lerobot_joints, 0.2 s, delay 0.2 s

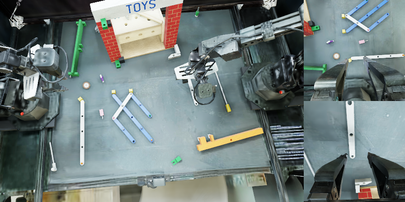R joints -8 1 35 1 51 -105, 42 -155 53, 0 3 -100, -13 99 3, 38. L joints -8 -52 45 5 67 -9, -8 271 221, 0 -50 -87, -100 0 0, 26. Camera -290 14 818, 32 -2 -95, -8 -100 -1
{"right_j1.pos": -7.6, "right_j2.pos": 1.1, "right_j3.pos": 35.1, "right_j4.pos": 1.0, "right_j5.pos": 51.1, "right_j6.pos": -104.7, "right_grip.pos": 62, "left_j1.pos": -8.2, "left_j2.pos": -51.9, "left_j3.pos": 45.0, "left_j4.pos": 4.8, "left_j5.pos": 66.8, "left_j6.pos": -9.4, "left_grip.pos": 44}

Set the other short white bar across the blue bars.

{"right_j1.pos": -7.7, "right_j2.pos": 1.7, "right_j3.pos": 36.6, "right_j4.pos": 0.7, "right_j5.pos": 50.8, "right_j6.pos": -105.2, "right_grip.pos": 63, "left_j1.pos": -8.2, "left_j2.pos": -51.9, "left_j3.pos": 45.0, "left_j4.pos": 4.8, "left_j5.pos": 66.8, "left_j6.pos": -9.4, "left_grip.pos": 46}
